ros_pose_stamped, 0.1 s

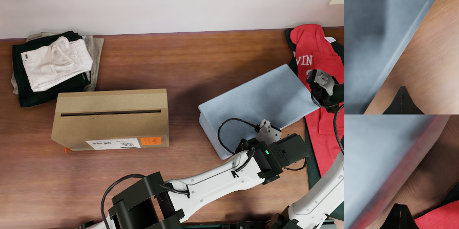R 400 -425 71, 22 55 -81, 88 -47 -8, 0. L 217 -202 102, 33 -20 -92, -54 -84 -1, 0. Camera 71 20 798, 38 1 -93, -4 -100 -2
right_pose: {position: {x: 0.4001, y: -0.4247, z: 0.0708}, orientation: {x: -0.821, y: -0.480, z: -0.244, w: 0.191}}
right_gripper: {position: 0.0000}
left_pose: {position: {x: 0.2175, y: -0.2016, z: 0.1016}, orientation: {x: 0.941, y: -0.276, z: 0.192, w: 0.049}}
left_gripper: {position: 0.0000}

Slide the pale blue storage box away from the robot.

right_pose: {position: {x: 0.3970, y: -0.4185, z: 0.0958}, orientation: {x: -0.823, y: -0.478, z: -0.255, w: 0.173}}
left_pose: {position: {x: 0.2260, y: -0.1981, z: 0.1019}, orientation: {x: 0.939, y: -0.280, z: 0.195, w: 0.045}}
